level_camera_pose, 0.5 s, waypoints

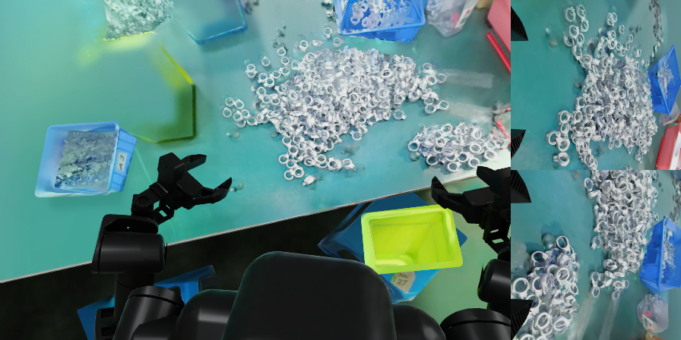R 361 793 214, -15 61 78, 98 -2 20, 94. L -201 778 242, 56 59 58, 74 -4 -67, 89. Camera 909, -13 95 29, 99 14 0
R590698303485561578598498520094 L450694311556559558574496433089

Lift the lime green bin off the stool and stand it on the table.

L481695300572562531543494410082
